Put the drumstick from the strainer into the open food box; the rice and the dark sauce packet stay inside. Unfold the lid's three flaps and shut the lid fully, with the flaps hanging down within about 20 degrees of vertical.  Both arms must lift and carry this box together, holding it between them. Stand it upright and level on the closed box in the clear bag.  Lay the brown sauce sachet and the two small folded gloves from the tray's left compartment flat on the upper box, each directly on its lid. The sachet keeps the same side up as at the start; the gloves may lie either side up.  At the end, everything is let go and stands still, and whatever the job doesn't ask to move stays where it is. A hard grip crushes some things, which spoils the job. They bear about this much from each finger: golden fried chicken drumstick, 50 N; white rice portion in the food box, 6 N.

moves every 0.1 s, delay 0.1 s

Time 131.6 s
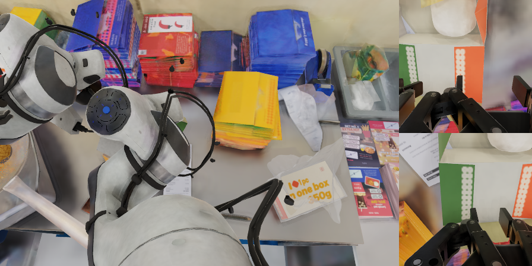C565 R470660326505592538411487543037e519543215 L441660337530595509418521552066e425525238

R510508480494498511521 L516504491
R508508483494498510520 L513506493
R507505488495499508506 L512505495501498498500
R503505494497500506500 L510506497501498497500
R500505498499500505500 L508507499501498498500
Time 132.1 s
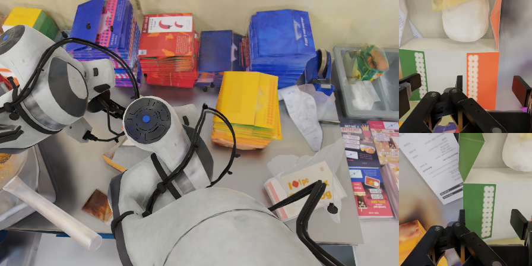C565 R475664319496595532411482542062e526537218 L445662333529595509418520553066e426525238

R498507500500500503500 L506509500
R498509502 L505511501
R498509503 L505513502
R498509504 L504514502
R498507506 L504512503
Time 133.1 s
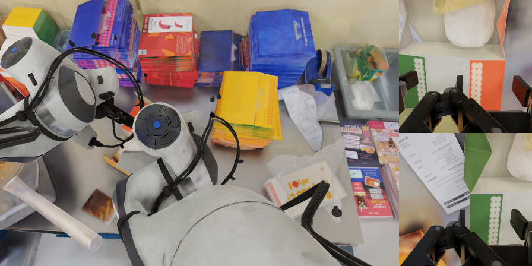C565 R475667316493595530412480542062e528536220 L447666332530595509417521552066e428526240

R498503508 L503502504
R499503507 L501502504
R499503505 L500501504
R498503504 L499501504
R497502503 L498500503
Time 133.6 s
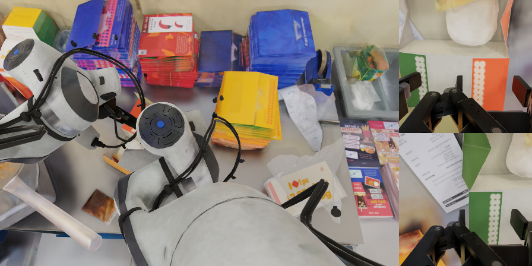C565 R475667317492595531412479542062e527536221 L448667333530595510417521552066e429526240

R497501503 L498500501
R497500503
R498499502
L501499498
L502499498
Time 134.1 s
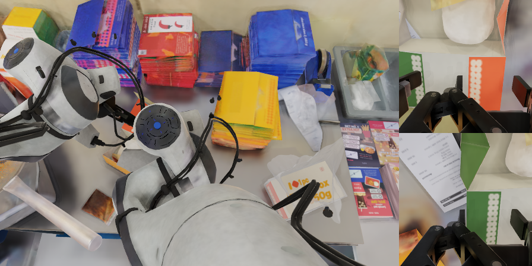C565 R474668318493595532412479542062e526537221 L447667333530595510417521552066e429527241

L502499498
L501499499
L501499499
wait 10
R500502499 L500502500
R500506498 L500507500
R500509498 L500511500
R499512498 L499515501
R500513499 L498518501499501501500
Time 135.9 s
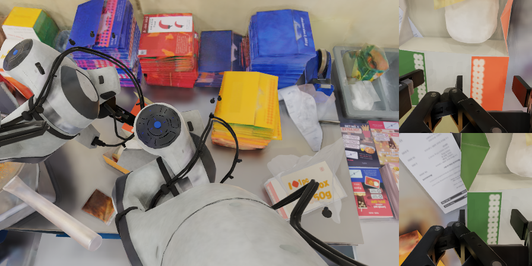C565 R475669318493595531412479543062e526538221 L448668333532594511417522551066e430527241

R500514501 L497519501
R500513503 L497518503
R500512504 L497516503
R499512504503498500500 L497515503
R498512504503498500500 L497514502
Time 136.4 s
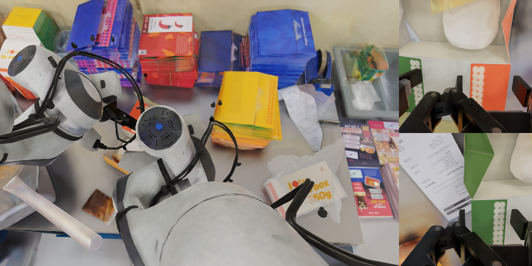C565 R475672316492595529413480545062e525538222 L448671333533594510417523551066e431528244

R498512504503498500500 L497514502
R499510504503498500500 L497512502
R499507505503498500500 L496510503
R499505505503498500500 L496508503
R499504505503497500500 L496507504
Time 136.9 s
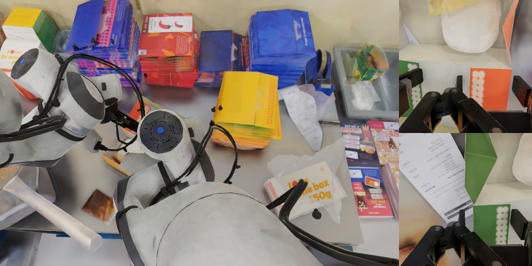C565 R475674316492595529413479545062e524539223 L448673332533594509418524551066e432529245

R499504505503497499500 L497507503
R499504504503498499500 L497507503
R500504503 L497507503
R499503501 L497506503
R499502500 L498504502
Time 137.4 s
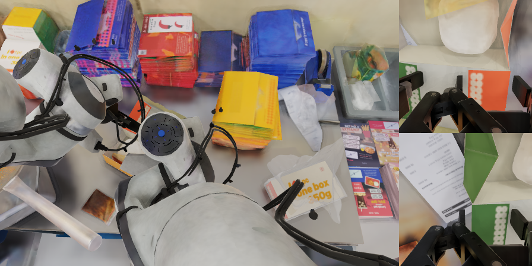C565 R474674318492595532412478543062e523540223 L448674333532594509418523552066e433529246

R500502499 L499501501
L498501500
L498501499
L498501499
L498501499
